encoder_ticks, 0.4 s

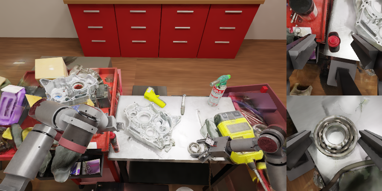R joints 120 -68 -87 -107 51 104 -24, 370 -197 16, 29 50 -82, 87 -50 0, 73. L joints -4 81 -26 -109 -81 123 -121, 368 219 183, 37 7 -93, 19 -98 1, 58. Camera -7 45 857, 66 4 -75, 4 -100 -1
3418,1271,1057,831,2631,3234,1773,73,1999,2974,1748,812,1128,3444,675,58

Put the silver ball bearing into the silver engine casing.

3411,1273,1060,826,2632,3221,1769,55,1999,2974,1748,812,1128,3444,675,60
